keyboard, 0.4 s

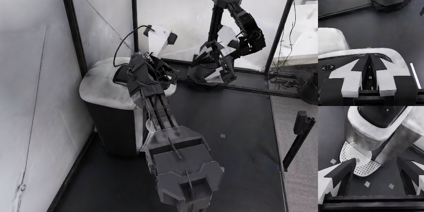R 137 476 695, -86 50 -11, -29 -31 91, 60. L 3 469 677, 25 61 76, 91 12 -40, 0. Camera 800, 0 67 74, 100 0 0

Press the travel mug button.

L> d1 f7
